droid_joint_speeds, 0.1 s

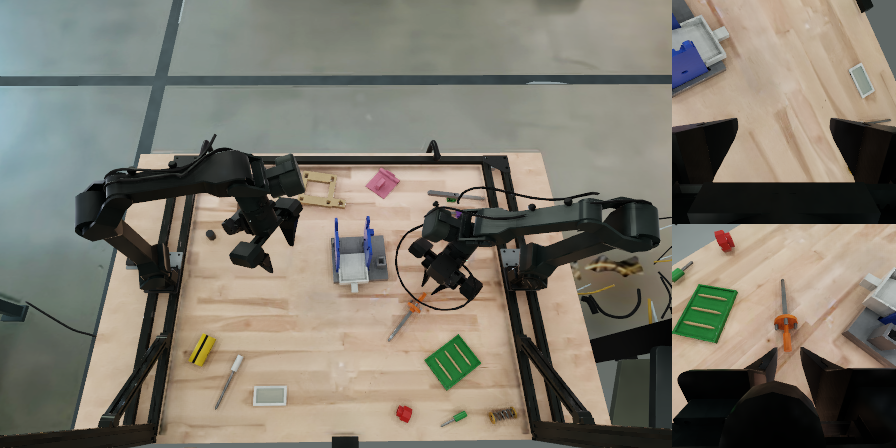R joints -15 75 30 -27 -33 -55, -29 -215 57, -45 39 -81, 69 72 -4, 26. L joints 15 91 83 -73 29 -143, -2 139 213, -43 -27 -86, -84 46 28, 79. Camera -302 28 1027, 42 -1 -91, 0 -100 1

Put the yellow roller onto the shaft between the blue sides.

[0.02, 0.09, -0.04, 0.14, 0.00, -0.16, 0.67, 0.00, 0.00, 0.00, 0.00, 0.00, 0.00, 0.00]
